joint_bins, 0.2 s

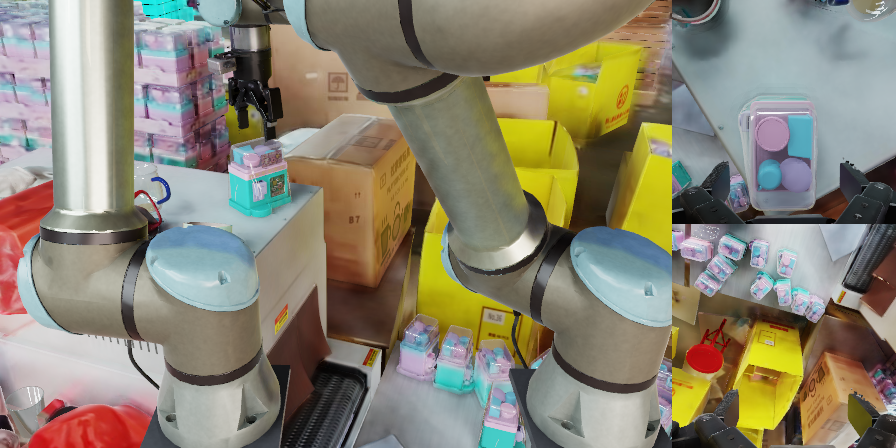R joints 45 -126 110 -96 -71 -40, 378 -293 957, 49 -1 -87, 1 100 -1, 87. L joints 80 -73 95 -112 -91 38, 602 261 691, 0 0 -100, 73 69 0, 88. Camera -564 69 1079, 89 2 -45, 3 -100 0

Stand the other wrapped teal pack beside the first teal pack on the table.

128 128 128 128 128 128 255 128 132 134 118 128 128 255
